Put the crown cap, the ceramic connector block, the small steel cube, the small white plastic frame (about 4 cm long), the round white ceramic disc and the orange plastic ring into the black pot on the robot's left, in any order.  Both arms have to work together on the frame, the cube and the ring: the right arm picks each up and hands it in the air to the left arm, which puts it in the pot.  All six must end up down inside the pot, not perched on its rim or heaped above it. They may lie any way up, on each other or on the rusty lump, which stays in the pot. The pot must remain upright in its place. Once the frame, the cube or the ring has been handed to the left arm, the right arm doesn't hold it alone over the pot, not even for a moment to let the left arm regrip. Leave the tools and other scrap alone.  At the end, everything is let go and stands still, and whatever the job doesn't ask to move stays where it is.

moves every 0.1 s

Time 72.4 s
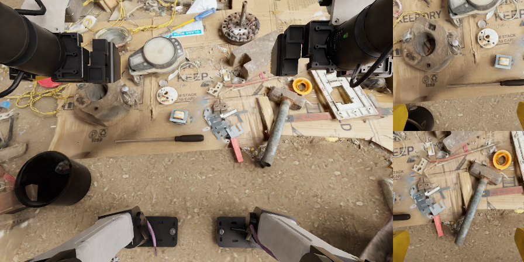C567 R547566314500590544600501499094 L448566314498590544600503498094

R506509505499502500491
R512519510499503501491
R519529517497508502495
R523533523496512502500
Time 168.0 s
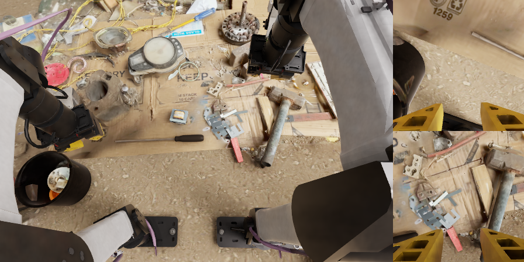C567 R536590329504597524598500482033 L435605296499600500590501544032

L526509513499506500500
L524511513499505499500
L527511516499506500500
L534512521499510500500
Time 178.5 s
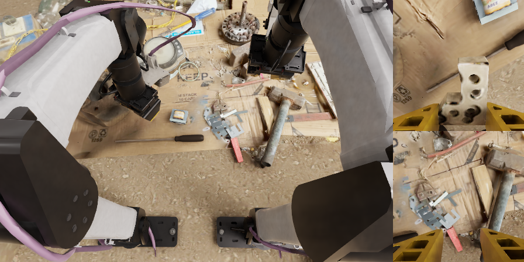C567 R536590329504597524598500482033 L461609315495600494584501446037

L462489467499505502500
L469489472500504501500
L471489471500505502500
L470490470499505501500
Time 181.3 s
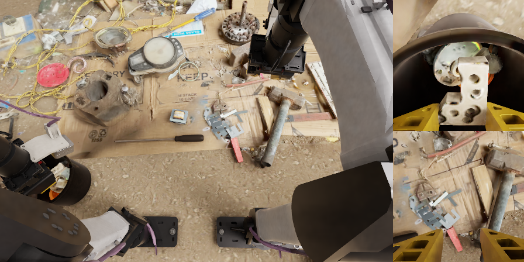C567 R536590329504597524598500482033 L406615276490599489575500434037

L499510496
L500509496
L500509496
L500510495
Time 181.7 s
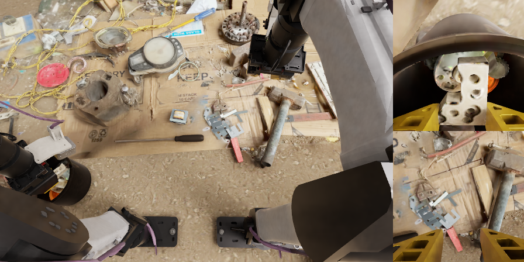C567 R536590329504597524598500482033 L405618276489599489575501434037

L501507495
L502504495
L502501495
L502501495
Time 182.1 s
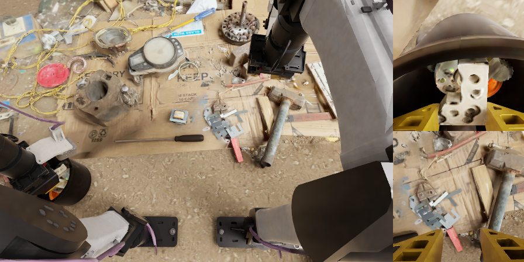C567 R536590329504597524598500482033 L404619276489599490575502434037

L503501495
L503501494
L503500495
L502498497
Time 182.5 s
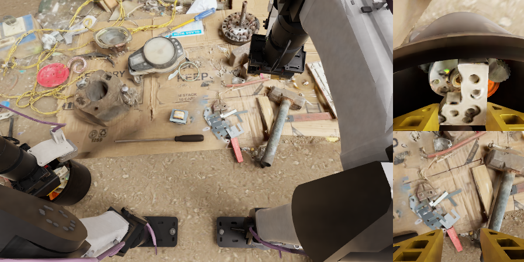C567 R536590329504597524598500482033 L405620275490599489575500434037

L501497499
L501497500
L501498500
hold
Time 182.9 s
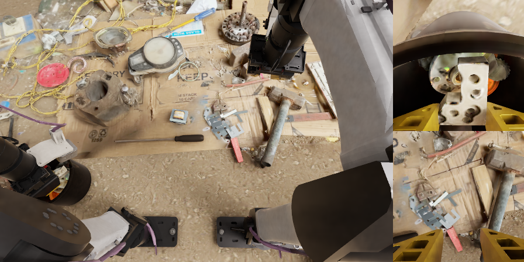C567 R536590329504597524598500482033 L405619275489599490575502434037

hold
hold
L501500500500500499514
L501499500500500499507
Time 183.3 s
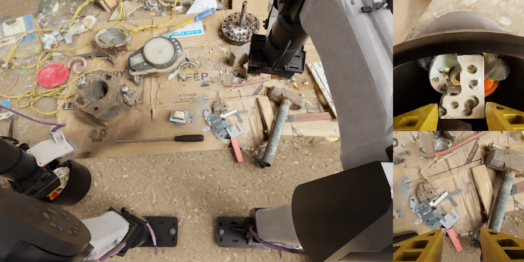C567 R536590329504597524598500482033 L405619275489599490575502434044

L499490501
L497481502
L495466503
L495456503
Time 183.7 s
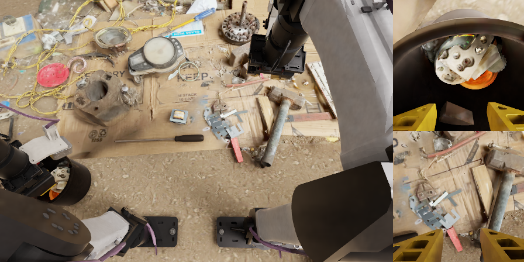C567 R536590329504597524598500482033 L404613276488599490575503434044

L501449500
L507447496
L509463494498500497500
L510480494498500497500
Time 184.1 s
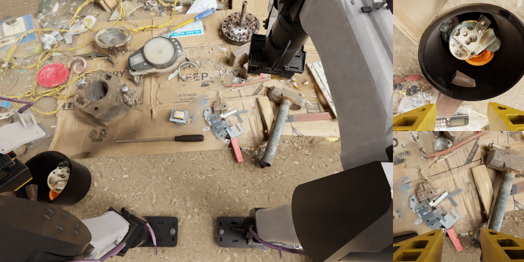C567 R536590329504597524598500482033 L403599276487599491575504434044

L509495495498500497500
L504497498
L501497500
L500497501
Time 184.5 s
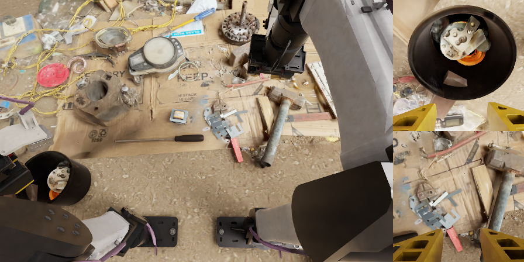C567 R536590329504597524598500482033 L405599275489599489575501434044

L499497501
L499497502
L498497502
L499498502
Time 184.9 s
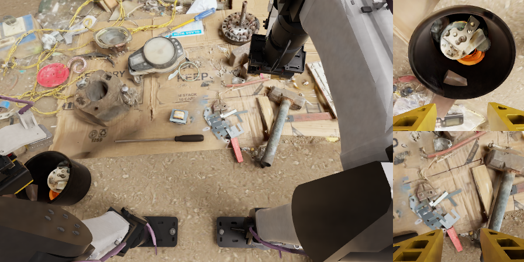C567 R536590329504597524598500482033 L405598275489599489575501434044

hold
hold
hold
hold
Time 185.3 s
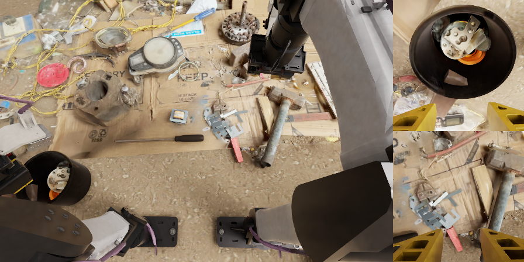C567 R536590329504597524598500482033 L405598275489599489575501434044

hold
hold
hold
hold
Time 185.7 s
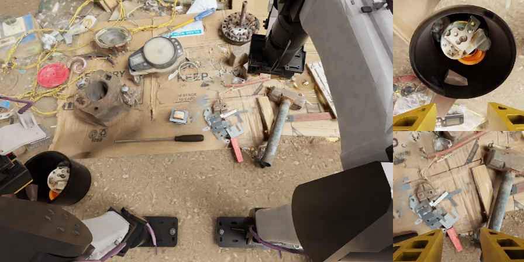C567 R536590329504597524598500482033 L405598275489599489575501434044

hold
hold
hold
hold
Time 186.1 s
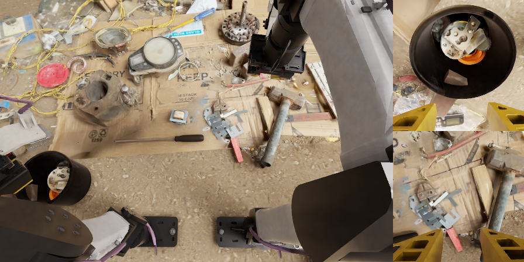C567 R536590329504597524598500482033 L405598275489599490575502434044

done
